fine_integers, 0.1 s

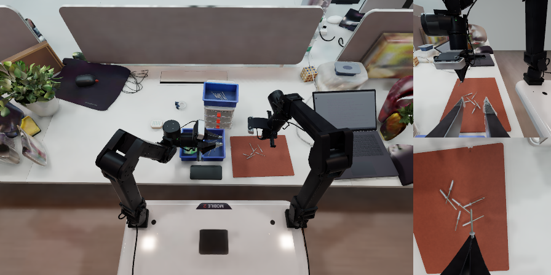R 323 -202 88, -3 22 -97, 100 -8 -4, 2. L 258 -6 173, -1 -100 -1, -100 1 2, 21. Camera -155 44 937, 49 0 -87, 0 -100 0
32313,-20218,8805,-21709,-19989,-1977,202,25846,-573,17304,12214,-12014,11822,2133

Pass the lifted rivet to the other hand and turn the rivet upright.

30156,-19127,11327,-23723,-14020,-2764,0,25902,-1195,17295,12658,-11384,11151,2216
